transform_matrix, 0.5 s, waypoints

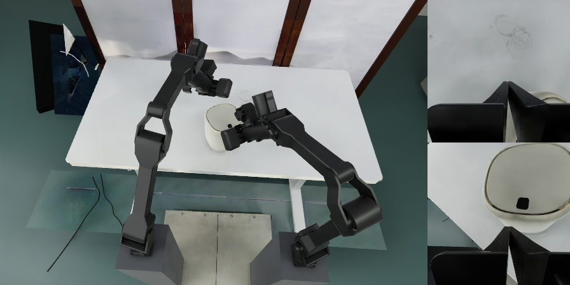R 339 -17 151, 38 55 -74, 61 -76 -25, 0. L 519 54 147, 33 -47 -82, -39 -86 33, 0. Camera -161 36 864, 54 2 -84, 6 -100 2
right matrix: 0.698 0.606 0.382 0.339 0.356 -0.756 0.549 -0.017 0.622 -0.247 -0.744 0.151; gripper: 0.000
left matrix: 0.860 -0.389 0.331 0.519 -0.209 -0.859 -0.467 0.054 0.466 0.333 -0.820 0.147; gripper: 0.000

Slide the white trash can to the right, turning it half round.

right matrix: 0.691 0.622 0.369 0.333 0.347 -0.733 0.585 -0.016 0.634 -0.276 -0.722 0.139
left matrix: 0.869 -0.382 0.313 0.517 -0.210 -0.859 -0.467 0.054 0.447 0.341 -0.827 0.136
